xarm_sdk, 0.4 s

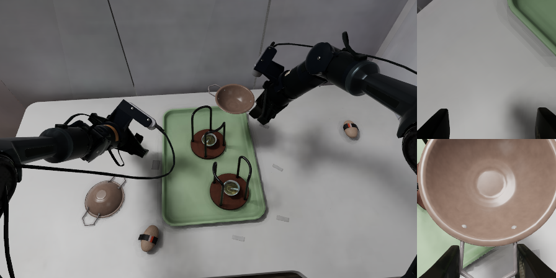R 444 -134 156, 27 43 -86, 85 -53 0, 38. L 445 201 81, 63 -17 -76, -56 -78 -29, 58. Camera -10 24 699, 56 -4 -83, -8 -100 0
right.set_servo_cartesian([443.5, -133.8, 156.4, -179.9, -30.3, 57.7])
right.set_gripper_position(324)
left.set_servo_cartesian([445.3, 200.9, 81.4, -159.2, -35.5, -48.0])
left.set_gripper_position(495)

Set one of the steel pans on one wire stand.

right.set_servo_cartesian([417.6, -65.4, 178.3, -180.1, -30.0, 69.7])
right.set_gripper_position(123)
left.set_servo_cartesian([348.9, 248.0, 89.2, -176.7, -12.0, -31.8])
left.set_gripper_position(510)
